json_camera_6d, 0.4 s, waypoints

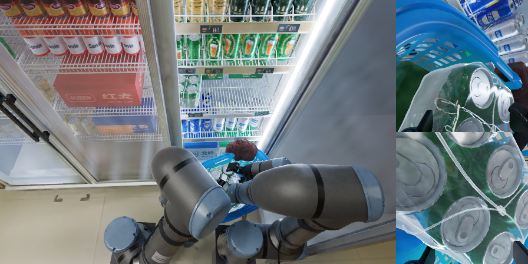R 173 206 1141, -48 24 84, -78 -55 -29, 88. L 92 237 1104, 20 -23 95, 50 -82 -30, 87. Camera 984, 2 -54 -84
{"right": {"position": [0.173, 0.206, 1.141], "rotation": [-0.394, 0.800, -0.452, -0.784, -0.549, -0.290], "gripper": 0.088}, "left": {"position": [0.092, 0.237, 1.104], "rotation": [-0.846, -0.531, 0.048, 0.496, -0.816, -0.298], "gripper": 0.087}}

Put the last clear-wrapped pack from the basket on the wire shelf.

{"right": {"position": [0.171, 0.208, 1.140], "rotation": [-0.407, 0.796, -0.447, -0.781, -0.557, -0.281], "gripper": 0.088}, "left": {"position": [0.092, 0.237, 1.103], "rotation": [-0.847, -0.529, 0.049, 0.493, -0.817, -0.299], "gripper": 0.088}}
